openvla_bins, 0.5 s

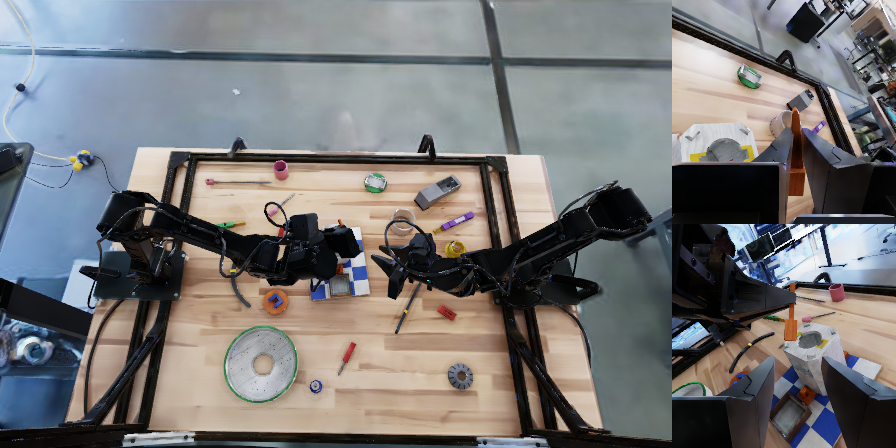R 98 67 902, -84 -30 45, 54 -50 68, 32. L 11 12 919, 58 -46 67, 74 -5 -67, 7. Camera 1024, 1 -42 -91

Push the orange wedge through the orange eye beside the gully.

128 128 128 128 128 128 101 134 130 126 126 132 116 0
